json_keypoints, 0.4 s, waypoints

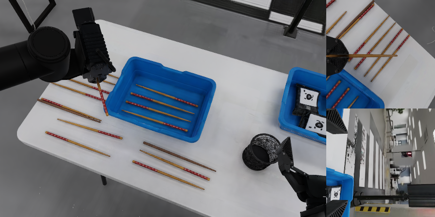R 503 -184 225, 95 30 -5, 30 -95 -5, 107. L 475 407 160, 19 30 -93, 68 -73 -10, 6. Camera 136 43 835, 42 18 -89, 40 -92 0
{"right": {"points": [388.5, -219.9, 230.6, 484.2, -123.8, 228.2, 521.6, -244.6, 222.0]}, "left": {"points": [452.2, 370.7, 271.6, 484.0, 397.7, 158.3, 466.1, 416.7, 160.9]}}

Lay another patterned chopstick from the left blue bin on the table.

{"left": {"points": [439.7, 462.3, 272.2, 455.3, 495.7, 157.6, 435.9, 500.5, 158.1]}}
